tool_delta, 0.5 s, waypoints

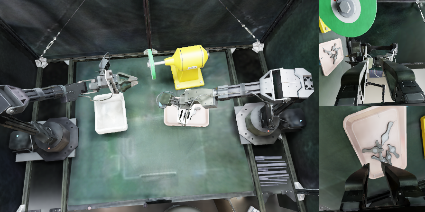R 111 963 294, 4 100 5, 28 -6 96, 25. L -110 824 393, 99 0 16, -1 -100 5, 24. Camera 1044, -1 95 32, 100 1 0

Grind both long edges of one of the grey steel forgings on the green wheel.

R502484513492505572500 L500500500500500500499
